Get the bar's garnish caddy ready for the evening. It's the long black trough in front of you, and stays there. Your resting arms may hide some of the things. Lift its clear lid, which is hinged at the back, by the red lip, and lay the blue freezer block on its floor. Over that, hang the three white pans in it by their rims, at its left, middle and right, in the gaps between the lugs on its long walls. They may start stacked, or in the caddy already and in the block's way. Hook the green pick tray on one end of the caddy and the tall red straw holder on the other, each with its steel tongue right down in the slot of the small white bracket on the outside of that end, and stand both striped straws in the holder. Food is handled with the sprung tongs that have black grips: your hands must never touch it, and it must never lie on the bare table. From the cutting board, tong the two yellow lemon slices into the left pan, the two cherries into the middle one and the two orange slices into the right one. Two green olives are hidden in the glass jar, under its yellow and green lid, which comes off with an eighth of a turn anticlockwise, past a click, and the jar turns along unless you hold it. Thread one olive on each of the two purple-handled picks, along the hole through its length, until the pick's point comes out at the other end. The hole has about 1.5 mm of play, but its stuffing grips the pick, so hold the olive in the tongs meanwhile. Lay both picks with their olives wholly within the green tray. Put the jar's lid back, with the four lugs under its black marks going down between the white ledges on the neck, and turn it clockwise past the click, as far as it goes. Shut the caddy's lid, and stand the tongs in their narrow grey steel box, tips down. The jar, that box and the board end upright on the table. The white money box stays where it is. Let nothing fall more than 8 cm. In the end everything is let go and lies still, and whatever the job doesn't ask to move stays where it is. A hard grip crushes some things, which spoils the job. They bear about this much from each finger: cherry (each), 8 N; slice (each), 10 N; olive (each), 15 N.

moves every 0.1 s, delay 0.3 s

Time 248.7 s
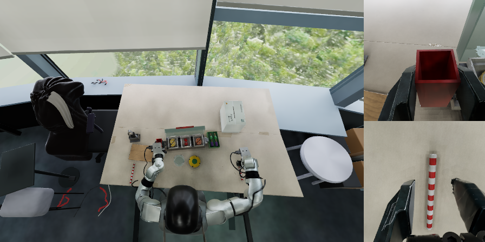C564 R587754296497598519599501511040e577697252 L461742330490536593599500510034e443737252

L500505500
L500505500
L500505500
L500506500
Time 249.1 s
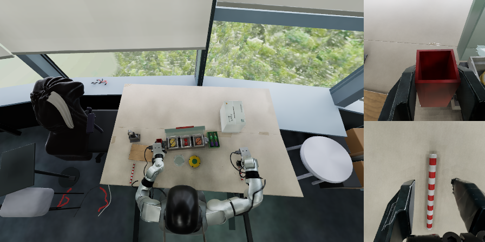C564 R587754296497598519599501511040e577697252 L461743330490536593599500510034e443738252

L500507500
L500508501
L500509501
L500509501
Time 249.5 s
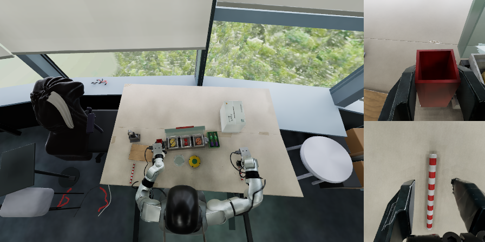C564 R587754296497598519599501511040e577697252 L461745330491536593599500510034e444738251

L500505500
hold
hold
hold
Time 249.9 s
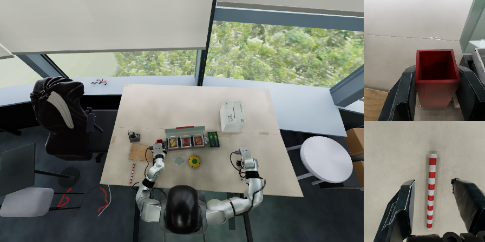C564 R587754296497598519599501511040e577697252 L461748331490536593599500510034e444738251

hold
L500501500500500500514
L501501500500500500514
L501501500500500500510
hold
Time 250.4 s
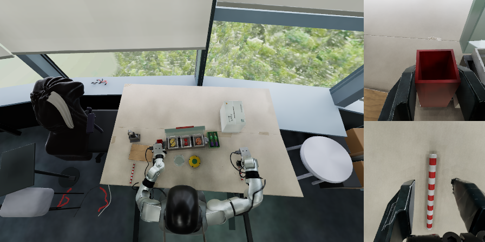C564 R587754296497598519599501511040e577697252 L461748331490536593599500510036e444738250

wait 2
R501506502500501500500 L501493492
R502512504500503500500 L502486483
R502517505 L504480478
R501519505 L504477478
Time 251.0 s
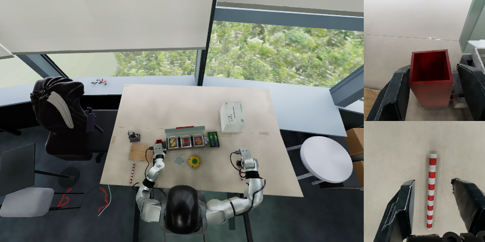C564 R587754296497598519599501510040e577697252 L461748330490536593599500510047e444739250

R502517503 L497483476500504500500
R502516501 L490488473501508500500
R502511500 L480497475500512500500
R501509500 L476500479501514499500
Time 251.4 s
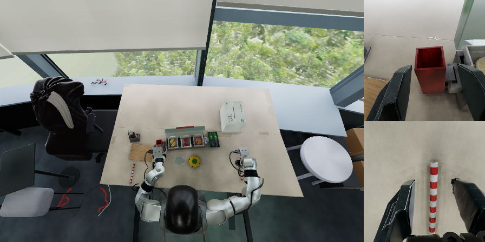C564 R587759298496598520600502508040e576700254 L461742323491536593599500510047e442738246

R501506499 L478500486502511499500
R501505499 L477499487496508499493
R501504498 L471502485490506501493
R500504498498499499460 L467507480483504501495
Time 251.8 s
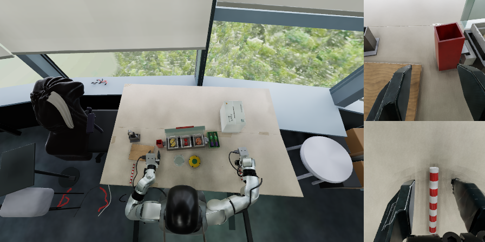C564 R587762299497598520600502507040e575702255 L453744314502539592600501497047e432733234

R499504498499499499460 L466509478480503501500
R500503499499499499475 L467507479479501501500
R499502500499500500492 L468508479479500501500
R499502499499500500492 L470507480479499500500
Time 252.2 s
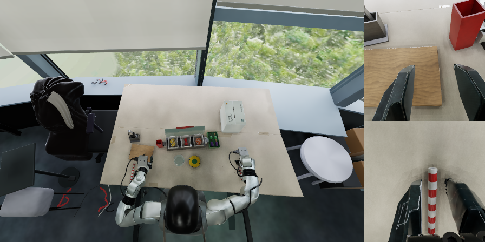C564 R587762299498598520600501507017e575702255 L444746308508551586599502489040e426724228

R499502499500500500492 L471508480479499500500
R499502499 L473507481478498500500
R499501499 L474507482478497500500
R500486499 L477506483478495499500
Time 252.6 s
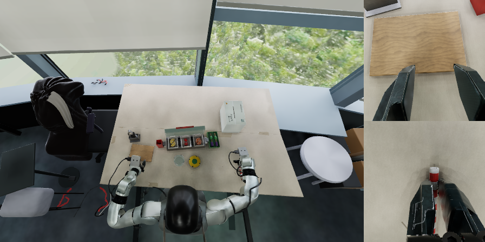C564 R588762299498598520600500508008e575703255 L433749301508571570599503486040e421714229

R500472499 L479506484478494499500
R499474500 L481507483478493499500
R499486501 L481508483478493499500
R490485504503498501492 L488507487485494498500
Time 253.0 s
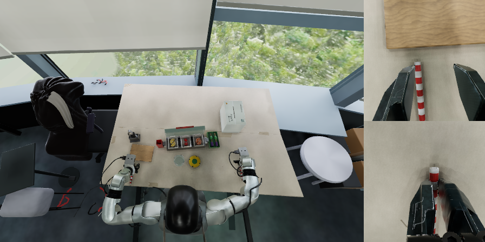C564 R588760299499598519600500508008e575702255 L425751296505587549599502487040e418705234

R483474509506497502492 L492505490491496498500
R471473514510495503492 L497503494496497498500
R465477517513495504492 L497498499
R461480519514494504492 L497496501
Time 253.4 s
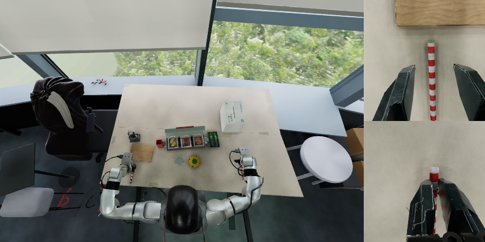C564 R586755299498598519600500509008e576699254 L420753292502595530600500492040e418698241

R459479520515493504492 L497496501
R457479520515493505492e501501499 L497496502
R459479518515493505492e501499499 L498498501
R457480516515493505492 L500499501
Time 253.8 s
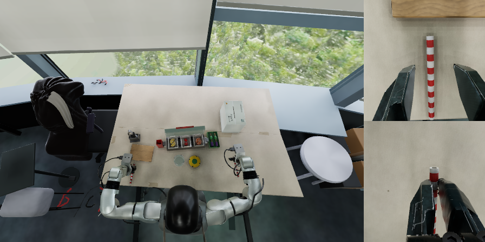C564 R575749303494595531599501515008e577699252 L420754291503596527600499493040e418697241

R457481515515493505492
R456482514514492506492
R458481513514492505492
R458482511514492505492
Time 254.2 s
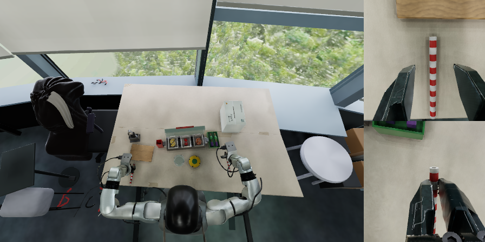C564 R562745309488589544597502523009e576701252 L419753291503596528600499494040e418697241

R459482509514493505492
R459482508514493506492
R458483507514492506492
R459483506514492505492
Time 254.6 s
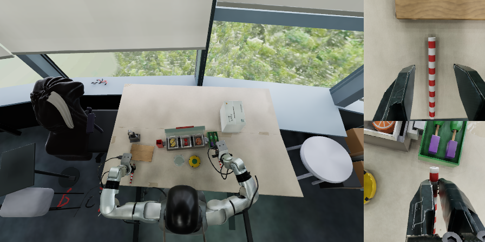C564 R548741313479581555595502532009e575705254 L419753291503596528600499494040e418697241

R460483506514492505492
R460483507514493504492
R462483508515493504492e485517513
R462483507515493504492e483517512
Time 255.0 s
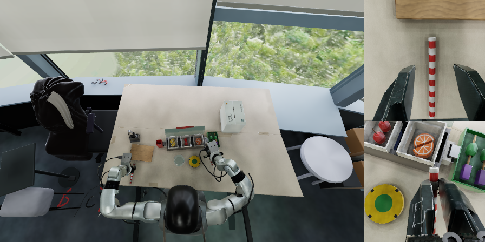C564 R533737315468571563591503542009e573709256 L419753291503596528600499494040e418697241

R462482507515493504492
R464482507515494503492
R462482505515493504492
R462482504515493504492
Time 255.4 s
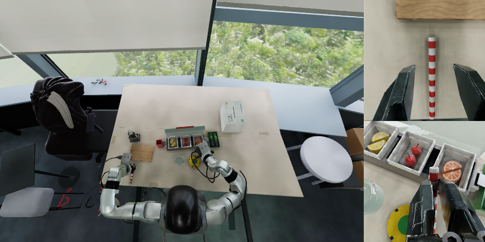C564 R519734317458559569586502551009e568715261 L419753291503596528600499494040e418697241

R461481504514493505492
R460480503514493505492
R461480502514493506492
R464482502513494505492
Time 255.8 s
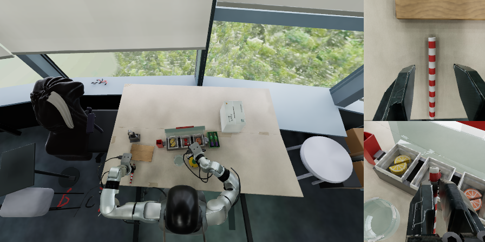C564 R506730319451547573582497557009e561719265 L419753291503596528600499494040e418697241

R476485502510496504492
R480486501509496503492
R481486501508496503492
R479485500508496504492
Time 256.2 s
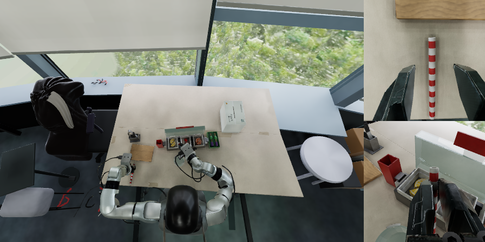C564 R492726319442534574577494563009e555722268 L419753291503596528600499494040e418697241

R483487501507497503492
R486488500506498503492
R488488500506498503492
R489488500505498503492
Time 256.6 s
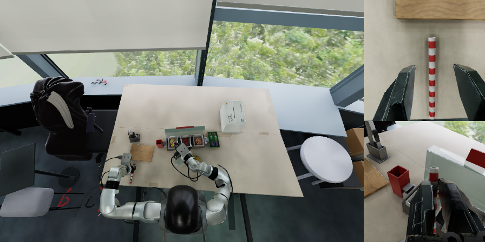C564 R486724320438528574575491566009e551722269 L419753291503596528600499494040e418697241

R490488500505498502492
R490488500505498502492
R490489500505498502492
R493489500504498502492
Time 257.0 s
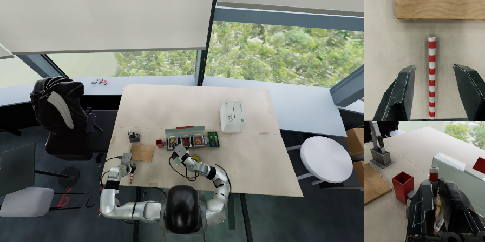C564 R483723320437524574574490567009e549723270 L419753291503596528600499494040e418697241

R495490500503499502492
R497491500503499502492
R498491500503499502492
R497491499503499502492
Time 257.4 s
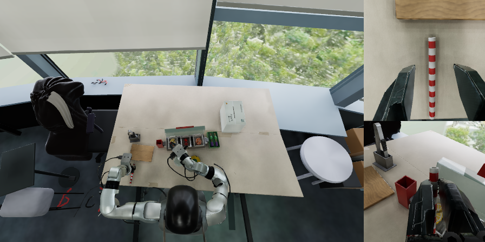C564 R481722320436522573573489568009e548723271 L419753291503596528600499494040e418697241

R498492500
R498493499
R498494499
R499495499
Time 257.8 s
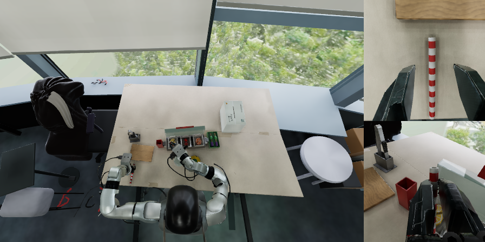C564 R480722320435521573573489568009e548723271 L419753291503596528600499494040e418697241

R499497500
hold
hold
hold
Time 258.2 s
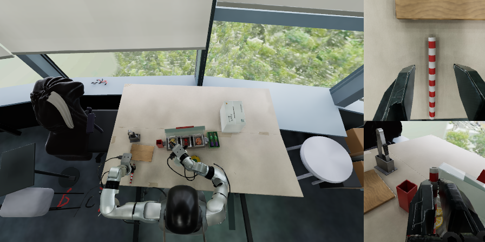C564 R480720320435519573572489568009e548723271 L419753291503596528600499494040e418697241

R487495505501497502492
R473490510503493503492
R471491511503493503492
R471494513503493503492
R468494513503492504492
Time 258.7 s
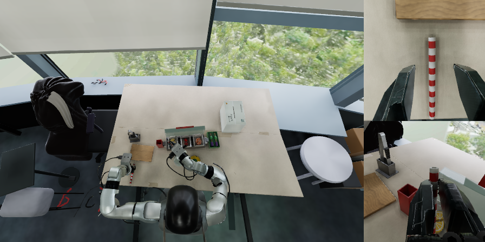C564 R477718321432517572571489570009e546722272 L419753291503596528600499494040e418697241

R475496511502495503492
R476498512502495502492
R473497512503493503492
R470497513503493503492
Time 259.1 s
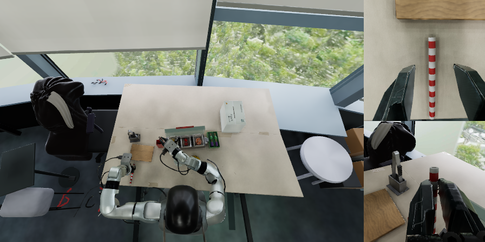C564 R465714325424510565564489576009e538719276 L419753291503596528600499494040e418697241

R472499514503494503492
R484504510502496502492
R496509507
R502510503
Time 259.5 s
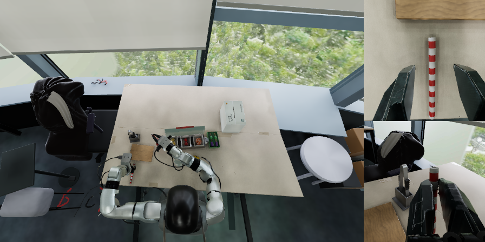C564 R455712329419504558558489581009e530716278 L419753291503596528600499494040e418697241

R501512500
R501515499
R500517498
R501521499
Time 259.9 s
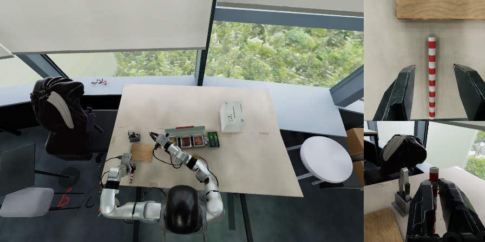C564 R453713331418502557556489582009e526715277 L419753291503596528600499494040e418697241

R502524499
R503527500
R503525500
R503523500
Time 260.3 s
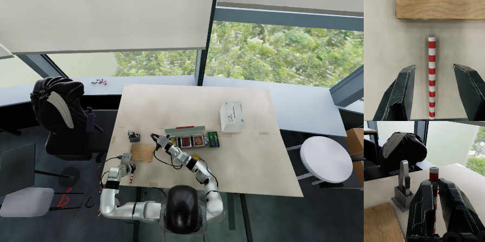C564 R453719331418502557556489582009e526718276 L419753291503596528600499494040e418697241

R502515499
R501513498
R501513498
R501514499
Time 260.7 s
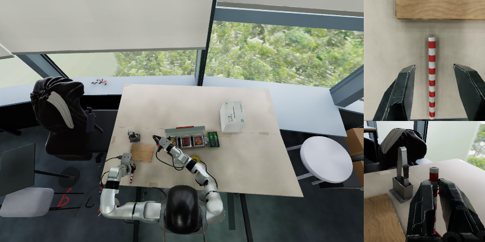C564 R454726331418502557556489582009e525720274 L419753291503596528600499494040e418697241

R501513499
R501512499
R501513498
R501512498
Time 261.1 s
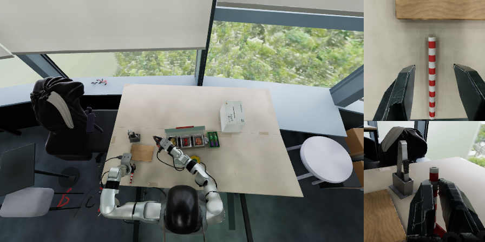C564 R455730331417501556556489582008e524721274 L419753291503596528600499494040e418697241

R500510498
R500507498
R499505498
R499504498
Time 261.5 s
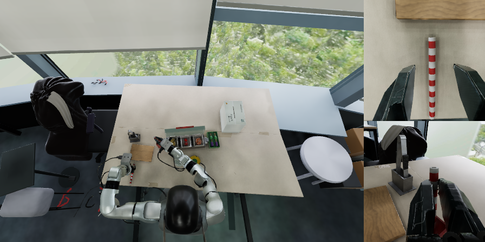C564 R455732331417501556556489582008e524722273 L419753291503596528600499494040e418697241

R499504498
R499503497
R499502498
hold
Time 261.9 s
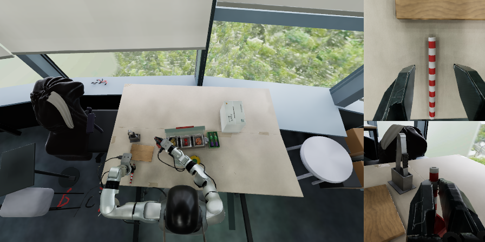C564 R456733332417501556556489582008e523722273 L419753291503596528600499494040e418697241

hold
hold
R501501501500501499516
R501500501500501500516
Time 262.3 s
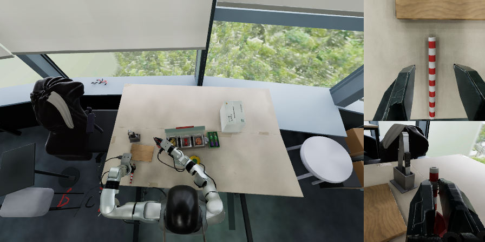C564 R455734331417502556555488583009e523722273 L419753291503596528600499494040e418697241

R500500499500500500512
hold
hold
hold
hold
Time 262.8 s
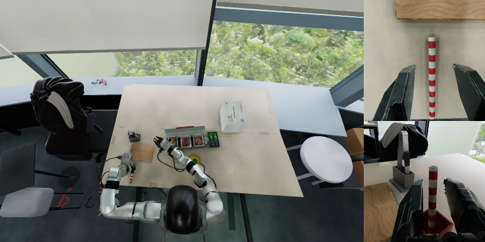C564 R455734331417502556555488582023e523722273 L419753291503596528600499494040e418697241

R508494495 L500507502
R517487490 L500514505
R520481484 L500519506
R516478479 L498522503
R521483479498496500540 L497519501
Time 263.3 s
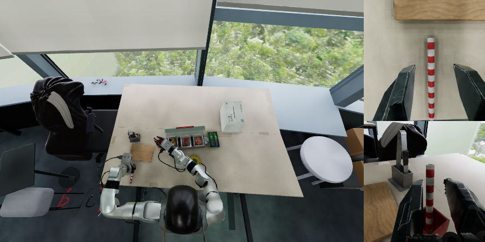C564 R458733331418503557556488582023e527723273 L420754292504596529600498494040e418698242

R527488480497495498540 L497516501
R531497482496493495540 L498510500
R532503484495491494525 L499507501
R531507487494490494513 L499504501
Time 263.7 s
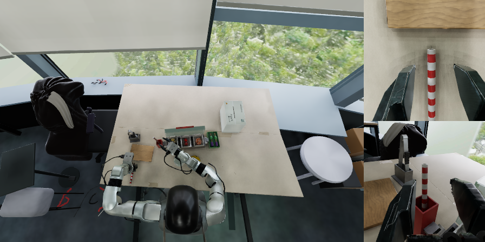C564 R467729325417505556555487583047e541725271 L420760294503596528600498494040e419702244

R531509487494491494500 L500503501
R532510487495491494500
R532509488496491495500
R532509489496491495500 L500502500500501500460
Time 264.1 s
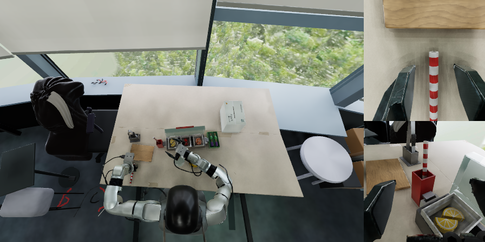C564 R479732319413517547545488588081e553722268 L420762294503596528600499494040e419704244

R533509489496492495500 L500502500500501500460
R533510490496492495500e517495486 L501502499500501500475
R533510490496492495500e515496486 L499502499500500501492
R535511492497492494500 L499502499500500501492
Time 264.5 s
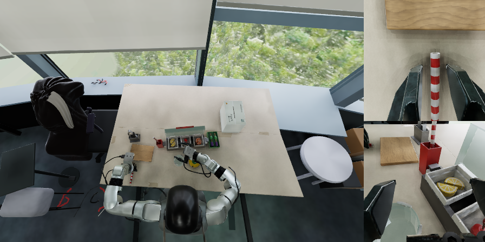C564 R491738313411528535534490594081e562719264 L420762295503596528600499494016e419704244

R537512494498493493500 L499502499500500501492
R536514493498493493500 L499502498
R537516493498493493500 L499502498
R536516493497494493500 L500502498
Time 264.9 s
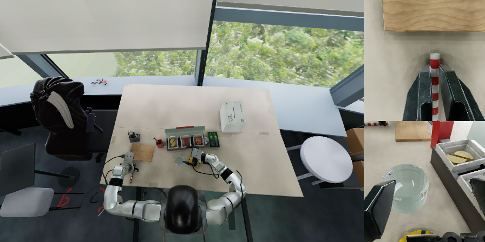C564 R502743308410537523522495597081e568717260 L420762295504596529600498493008e419704244

R537518493497494493500 L500502498
R538519492497493492500 L500502498
R538519493497493492500 L500502498
R526512496498496494500 L500487498
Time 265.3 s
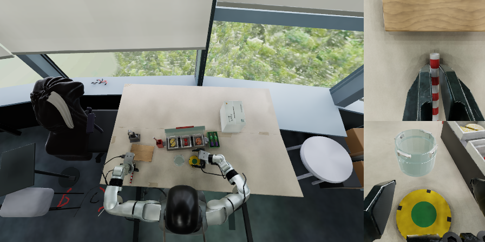C564 R513749304411544512512498599081e570715257 L420762295503596529600499493008e419704244

R514506500499500497500 L500472498
R506501502 L503474499
R506500503 L504484503
R506500503 L506484504504500498492
